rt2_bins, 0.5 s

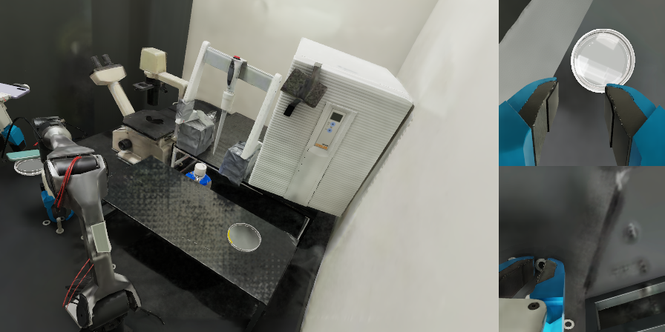R 191 98 12, 2 2 -100, 89 -45 1, 16. L 250 383 97, 27 13 -95, 39 -92 -1, 44. Camera -242 -525 782, 82 19 -54, 38 -88 27

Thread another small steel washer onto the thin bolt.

0 126 123 163 148 119 129 253 128 128 128 128 128 128 184
